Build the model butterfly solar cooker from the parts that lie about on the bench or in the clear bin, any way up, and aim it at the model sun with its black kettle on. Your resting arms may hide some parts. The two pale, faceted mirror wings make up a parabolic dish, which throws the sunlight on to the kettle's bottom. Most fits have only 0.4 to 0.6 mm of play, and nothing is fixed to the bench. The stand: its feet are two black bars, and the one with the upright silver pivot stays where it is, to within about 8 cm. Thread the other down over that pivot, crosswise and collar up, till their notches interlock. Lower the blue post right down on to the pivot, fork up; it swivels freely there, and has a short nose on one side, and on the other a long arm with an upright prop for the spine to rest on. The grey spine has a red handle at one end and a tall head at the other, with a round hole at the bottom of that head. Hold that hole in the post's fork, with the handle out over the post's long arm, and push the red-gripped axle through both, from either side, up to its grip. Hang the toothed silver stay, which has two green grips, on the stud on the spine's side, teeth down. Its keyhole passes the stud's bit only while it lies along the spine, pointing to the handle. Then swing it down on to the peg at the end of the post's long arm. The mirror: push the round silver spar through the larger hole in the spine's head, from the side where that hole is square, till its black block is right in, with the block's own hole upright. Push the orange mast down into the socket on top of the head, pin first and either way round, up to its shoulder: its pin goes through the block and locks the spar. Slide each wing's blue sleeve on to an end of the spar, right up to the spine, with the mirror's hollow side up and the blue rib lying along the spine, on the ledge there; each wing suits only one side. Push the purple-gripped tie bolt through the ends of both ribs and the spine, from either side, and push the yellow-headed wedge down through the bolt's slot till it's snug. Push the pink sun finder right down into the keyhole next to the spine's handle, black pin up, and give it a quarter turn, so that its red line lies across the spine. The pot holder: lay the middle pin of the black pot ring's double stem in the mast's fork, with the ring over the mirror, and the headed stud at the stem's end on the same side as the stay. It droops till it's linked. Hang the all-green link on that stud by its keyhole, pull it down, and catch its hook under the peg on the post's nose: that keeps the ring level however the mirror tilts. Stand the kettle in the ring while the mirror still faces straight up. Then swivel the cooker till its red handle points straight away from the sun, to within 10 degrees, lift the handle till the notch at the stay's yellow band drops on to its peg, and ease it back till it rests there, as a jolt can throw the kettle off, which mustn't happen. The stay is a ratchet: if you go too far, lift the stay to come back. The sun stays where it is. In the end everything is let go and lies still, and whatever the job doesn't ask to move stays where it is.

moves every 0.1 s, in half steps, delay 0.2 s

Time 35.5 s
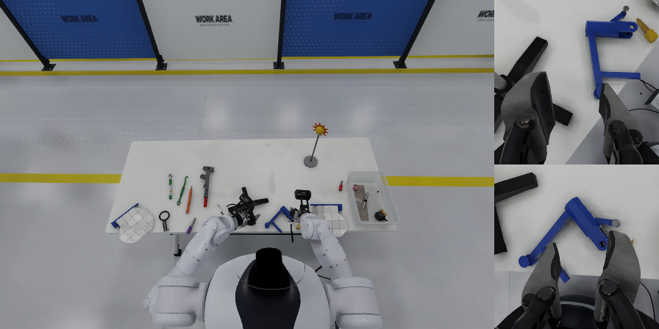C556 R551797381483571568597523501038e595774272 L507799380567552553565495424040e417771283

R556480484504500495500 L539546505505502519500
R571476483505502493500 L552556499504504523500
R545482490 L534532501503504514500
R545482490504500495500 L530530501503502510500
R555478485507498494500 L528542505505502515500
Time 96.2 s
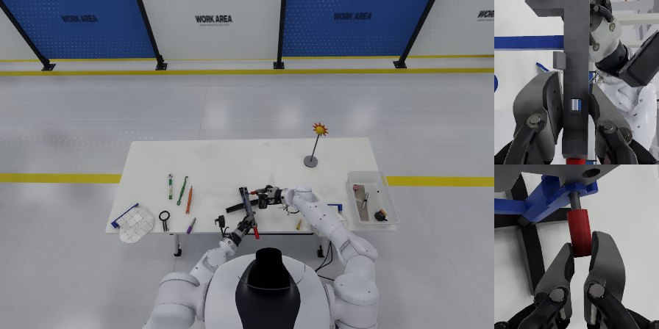C556 R505800406419546536500438579016e596757316 L500793373559508581508400504022e419771258

R499500502501500496490
R499500504502500494490
R498502506502502490490
R495502507502502490490
R488502502502500494490
R486502499
R490502498
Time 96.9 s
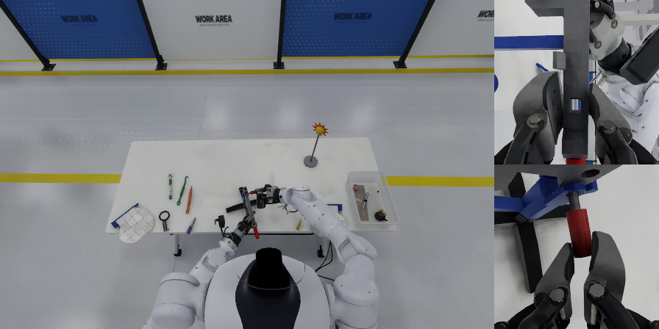C556 R504800407421550537497437578016e596757317 L500793373558508581508400504022e419771258

R489502496 L503502497
R487502495 L503502497
R485502494 L503502497
R483502493 L505502498
R485502494 L505502498
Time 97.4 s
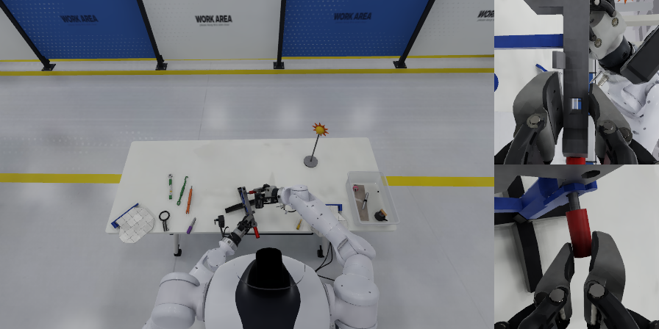C556 R503800407422550537496437577016e594757317 L500792373558508581508400504022e419771258

R487502495 L503502497
R490502494 L503502497
R491502494 L503502497
R493502495 L503502497
R493502495 L503502497
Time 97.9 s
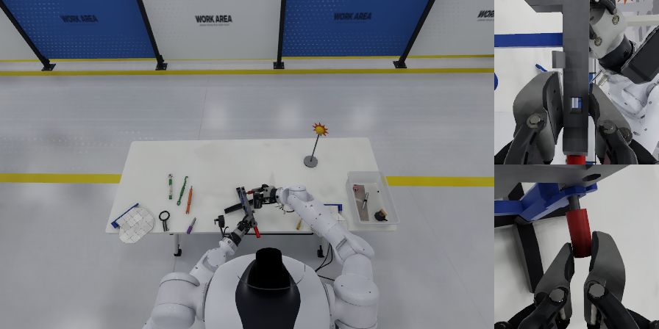C556 R501800407422550537496437577016e594757318 L500792373558507581508400504022e419771258

R493502495 L503502497
R493502495 L503502497
R493502495 L503502497
R493502495 L503502497
R495502496498498499490 L503502497
R496502499499496497490 L503502497
R497502501501492498490 L503502497
R499504502500492500490 L503502497
R500504504499492497490 L503502497
R502504505499492497490 L503502497
R503504508501492498490 L503502497
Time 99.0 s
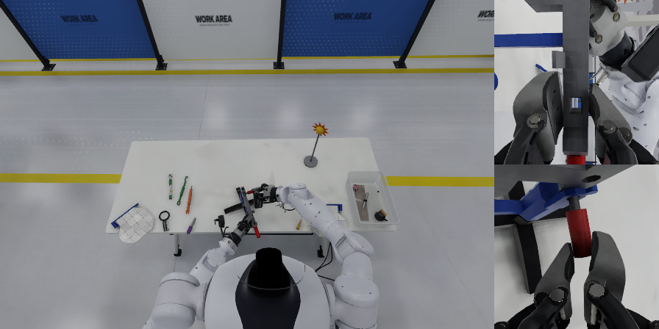C556 R501800408421551534492437577016e593755320 L500792373558507581508400504022e419771258

R505506509501494498490 L503502497
R507506509500496496490 L503502497
R508506507 L503502497
R508506507 L503502497
R510506508e504490506 L503502497
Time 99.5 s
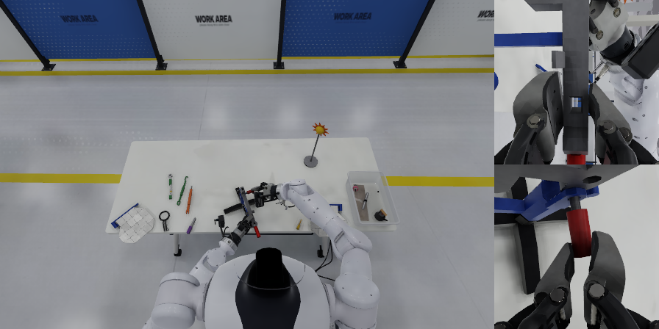C556 R500799408419551527486437577016e592752323 L500792373558507581508400504022e419771258

R510506508e506490507 L503502497
R510506506 L503502497
R510506506 L503502497
R510506508 L503502497
R510506508 L503502497
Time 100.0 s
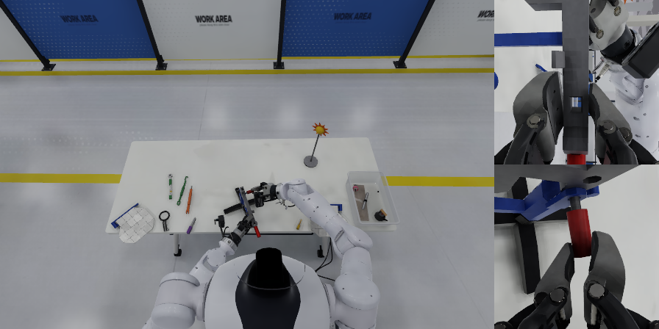C556 R500799408419552527486437577016e592751324 L500792373558507581508400504022e419771258

R510506506 L503502497
R508510507502502494490 L503502497
R505512509503502493490 L503502497
R501512509503504493490 L503502497
R498512506502504494490 L503502497
R497510503 L506502496
R497510501 L506502496
R497510501 L506502496
R500510500 L506502496
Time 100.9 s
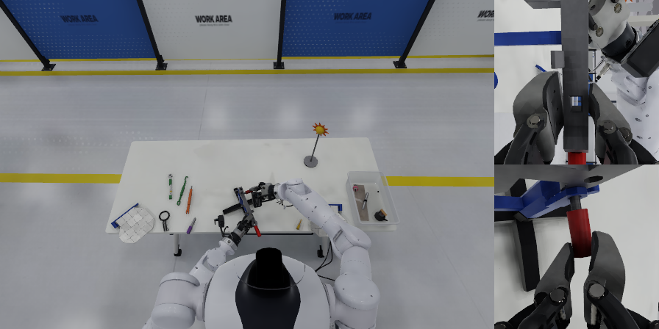C556 R498800408420553528484437576016e591751324 L500792374558507581508400503022e419771258

R502508501 L506502496
R504508501 L506502496
R504508501 L506502496
R504510501 L506502496
R504510501 L506502496
R504508501 L504502495
R504508501 L504502495
R504508501 L506502496
R507508503501500498490 L506502496
R509508504501498496490 L506502496
R512508507500496494490 L504502495
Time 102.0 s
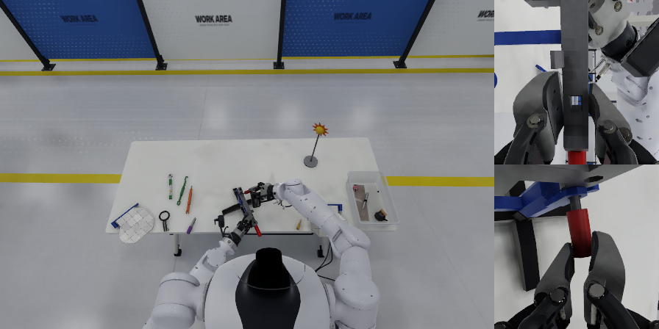C556 R497800408420553528484436575016e590751325 L500792374558507581508400504022e419771258

R513508510500496494490 L503502497
R515508510502498494490 L503502497
R517508511 L503502497
R515508510 L503502497
R515508510 L503502497
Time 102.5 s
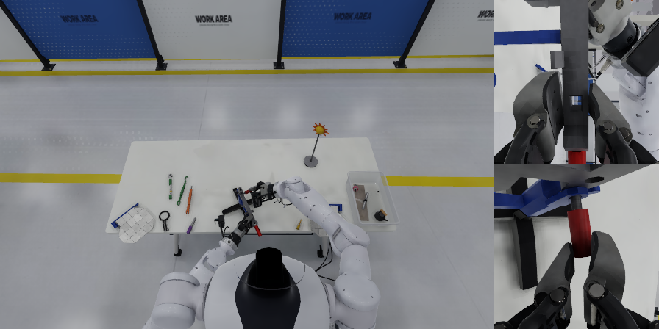C556 R497800408420554525480436574015e590749326 L500792373558507581508400504022e419771258

R515508510 L503502497
R515508510 L503502497
R515508510 L503502497
R515508510 L503502497
R515508510 L503502497
R515508510 L503502497
R510510506502502494490 L503502497
R507510505 L503502497
R503510503 L503502497
R497510501 L503502497
R499510502 L503502497
R498510499 L504502495
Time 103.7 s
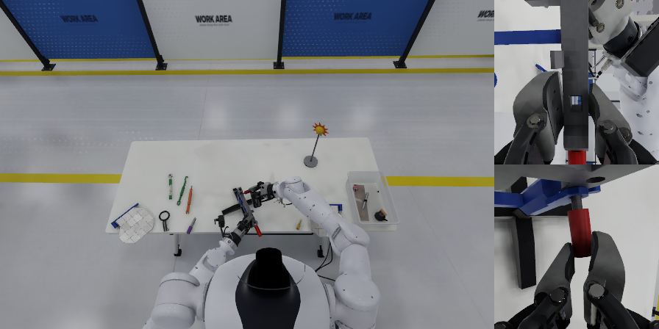C556 R497800408420555525478435573015e589749326 L500792373558507581508400504022e419771258

R498510499 L504502495
R496508499 L504502495
R496508499 L504502495
R499508497 L504502495
R501508498 L504502495
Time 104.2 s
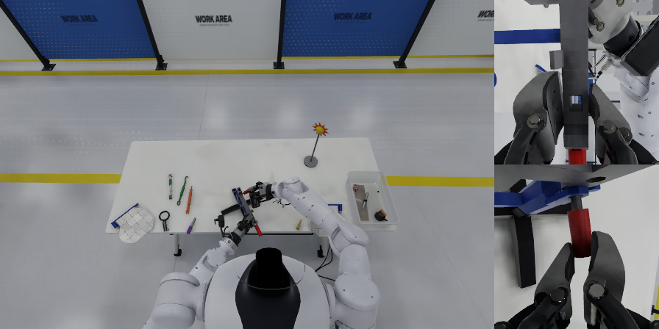C556 R496800408421556526478435573015e589749326 L500792374558507581508400504022e419771258

R501508498e503494503 L504502495
R503508499e503494503 L504502495
R503508499 L503502497
R504508500 L503502497
R504508500 L504502495
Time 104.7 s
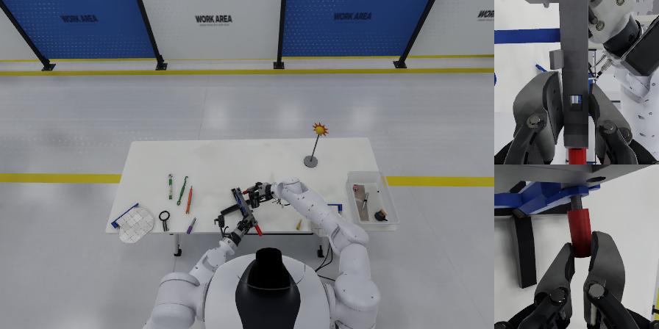C556 R495800408421556526479435573015e589749327 L500792373558507581508400504022e419771258

R504508500 L503502497
R508506501501498498490 L503502497
R514506503501498496490 L503502497
R516506504 L503502497
R517506505500500494490 L503502497
R517506505
R515506506
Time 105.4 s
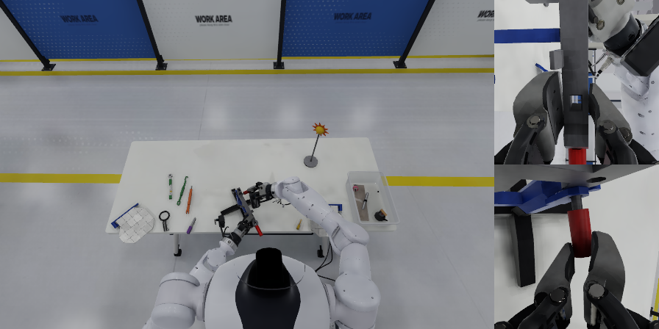C556 R496800408421556525477435572015e589748327 L500792373558507581508400504022e419771258

R513508505
R513508505
R513508505
R513508505
R511506504
R511506504
R508508501
R505508498
R500508496
R493508495
